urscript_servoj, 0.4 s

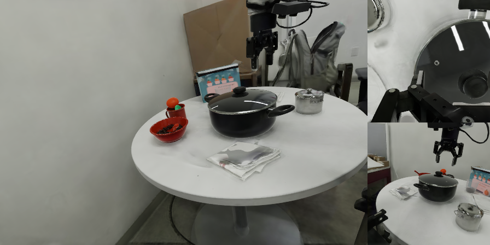R joints -2 14 -10 -127 5 143 -16, 545 -111 215, 2 2 -100, 1 100 2, 78. Camera 184 462 345, 79 -47 -40, -58 -79 -21
servoj([-0.0379, 0.2521, -0.1754, -2.2222, 0.0946, 2.5031, -0.2712])
rq_move(18)

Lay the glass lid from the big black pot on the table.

servoj([0.0036, 0.2555, -0.1754, -2.1735, 0.0450, 2.4383, -0.1910])
rq_move(19)
